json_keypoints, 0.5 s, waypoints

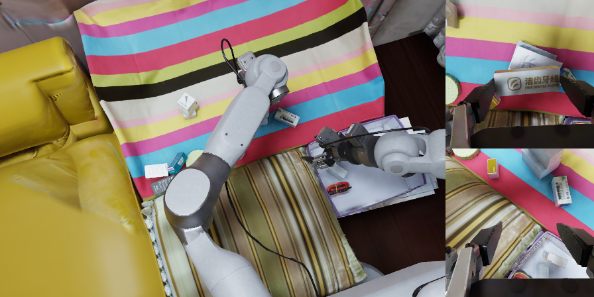R 437 -75 132, 40 35 -85, 63 -78 -2, 72. L 604 37 116, 8 2 -100, 17 -98 0, 79. Camera 196 259 1363, 25 -8 -97, -32 -95 0
{"right": {"points": [388.9, -116.8, 234.1, 408.0, -39.7, 133.1, 465.8, -110.9, 131.3]}, "left": {"points": [594.4, 35.1, 235.8, 613.0, -11.5, 116.2, 595.9, 85.6, 116.3]}}

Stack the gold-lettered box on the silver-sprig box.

{"right": {"points": [412.9, -105.7, 242.3, 431.1, -27.7, 141.7, 491.8, -97.4, 141.1]}, "left": {"points": [599.9, 32.5, 238.9, 617.9, -7.1, 119.2, 602.3, 76.5, 119.4]}}
